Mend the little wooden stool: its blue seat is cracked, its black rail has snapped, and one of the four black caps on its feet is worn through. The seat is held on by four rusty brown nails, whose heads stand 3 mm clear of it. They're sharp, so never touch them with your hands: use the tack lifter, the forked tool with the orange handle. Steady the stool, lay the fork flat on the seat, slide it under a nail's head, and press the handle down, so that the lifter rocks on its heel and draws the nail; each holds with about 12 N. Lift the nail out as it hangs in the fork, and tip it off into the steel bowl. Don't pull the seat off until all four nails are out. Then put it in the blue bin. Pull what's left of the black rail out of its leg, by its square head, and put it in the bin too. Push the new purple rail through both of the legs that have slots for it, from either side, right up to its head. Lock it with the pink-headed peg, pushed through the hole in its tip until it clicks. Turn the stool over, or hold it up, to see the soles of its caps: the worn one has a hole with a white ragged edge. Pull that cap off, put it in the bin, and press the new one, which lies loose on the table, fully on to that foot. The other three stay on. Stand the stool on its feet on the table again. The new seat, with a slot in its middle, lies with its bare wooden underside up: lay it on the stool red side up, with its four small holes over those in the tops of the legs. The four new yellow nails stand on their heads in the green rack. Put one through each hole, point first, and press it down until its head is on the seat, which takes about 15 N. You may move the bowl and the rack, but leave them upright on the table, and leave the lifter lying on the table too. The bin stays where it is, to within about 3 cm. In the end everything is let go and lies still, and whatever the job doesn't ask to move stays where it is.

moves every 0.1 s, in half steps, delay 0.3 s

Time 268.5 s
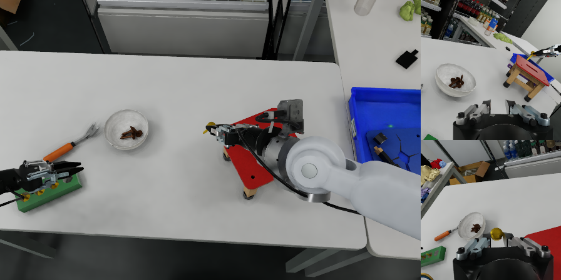C563 R494675349443562554582545536022e615619264 L417689328585538537553450431025e353621222

R529508512503496464490 L446520496512508527500
R529508512503496466490 L448518498510508525500
R527508510501496468490 L450516498510508523500
R523512506500496476490 L454516498510506521500
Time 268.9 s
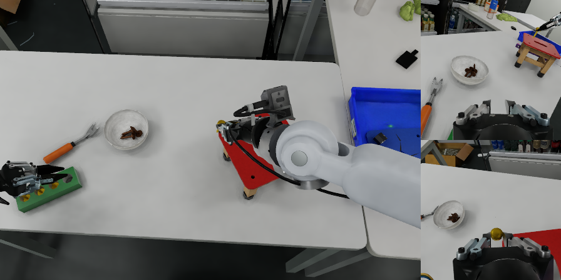C563 R499677350457573554589523539022e611612268 L407694327579550536556466424025e352619220

R515514507501498482490e477456512 L456514498510506521500
R510522505501500490490e481460508 L458514497510506519500
R504522502 L460512497509504517500
R506518500 L460514497507504517500
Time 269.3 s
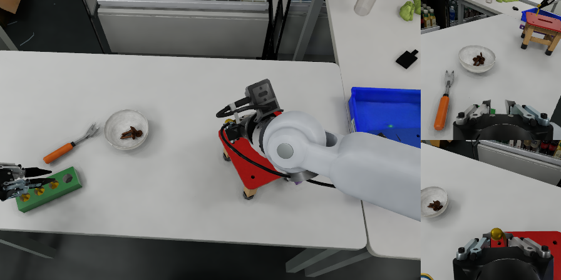C563 R505679352474580553591502542022e606606272 L397698326571561535555483418025e352618219

R500508498 L463516493505506518500
Re490470501 L474518498505504514500
Re488464501 L480518502505502510500
R504500502 L490520501502500506500
